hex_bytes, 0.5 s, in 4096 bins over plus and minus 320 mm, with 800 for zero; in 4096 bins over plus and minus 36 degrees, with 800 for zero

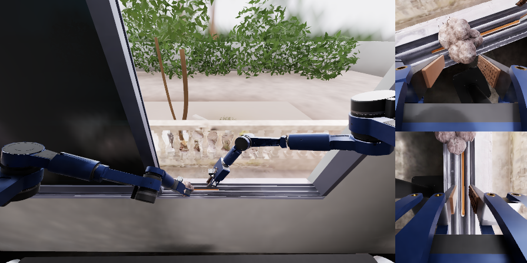R 62 681 453, -40 92 1, 1 -1 100, 21. L -83 686 407, 21 92 32, 93 -8 -37, 58. Base. Camera 757, 0 57 82, 100 0 0

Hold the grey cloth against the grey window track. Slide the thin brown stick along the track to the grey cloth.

8067DE796809804808B1D7FF7FF78C800800800373800800800
